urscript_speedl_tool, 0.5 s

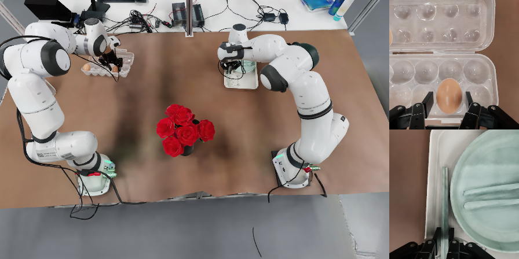R 241 1141 930, 1 100 -1, 100 -1 3, 18. L -492 1090 900, 0 100 -1, 100 0 -7, 55. Camera 1160, 1 91 40, 100 -1 0

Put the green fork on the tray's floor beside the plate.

speedl(in_tool([0.000, 0.003, -0.059, 0.00, 0.00, 0.00]), a=5) # right
rq_move(203) # right
speedl(in_tool([0.000, 0.000, -0.037, 0.00, 0.00, 0.00]), a=5) # left
rq_move(96) # left
